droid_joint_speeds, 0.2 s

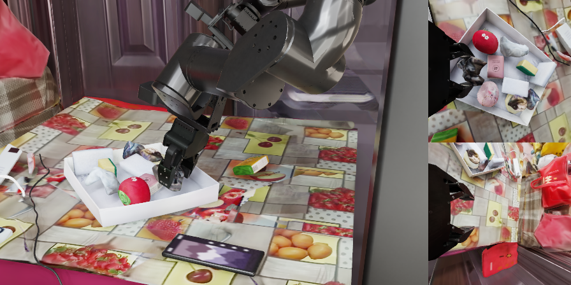R joints 10 -55 22 -118 -67 34 -33, 416 -271 164, 67 9 -74, 14 -99 0, 66. L joints -3 35 -39 -106 74 58 48, 314 136 51, 30 -9 -95, -31 -95 -1, 59. Camera -21 1116 510, 23 -91 -35, -97 -25 1

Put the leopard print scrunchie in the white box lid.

[0.00, 0.00, 0.00, 0.00, 0.00, 0.00, 0.00, 0.38, -0.03, -0.05, -0.13, 0.23, -0.25, -0.16, -0.22, 0.25]
